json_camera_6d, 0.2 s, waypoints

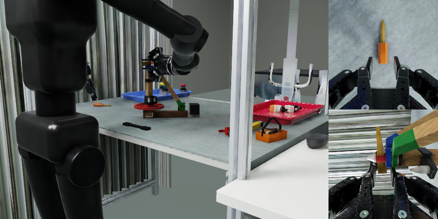R -78 -186 1304, -69 -13 71, -3 99 15, 31. L -355 -62 1612, 34 92 21, 11 19 -98, 40. Camera 289, -1 -98 -19
{"right": {"position": [-0.078, -0.186, 1.304], "rotation": [0.721, -0.083, 0.688, -0.029, 0.988, 0.150], "gripper": 0.031}, "left": {"position": [-0.355, -0.062, 1.612], "rotation": [0.935, -0.352, 0.036, 0.108, 0.187, -0.976], "gripper": 0.040}}

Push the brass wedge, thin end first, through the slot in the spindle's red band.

{"right": {"position": [-0.076, -0.185, 1.303], "rotation": [0.721, -0.081, 0.688, -0.029, 0.989, 0.147], "gripper": 0.032}, "left": {"position": [-0.355, -0.062, 1.612], "rotation": [0.935, -0.352, 0.035, 0.107, 0.188, -0.976], "gripper": 0.040}}
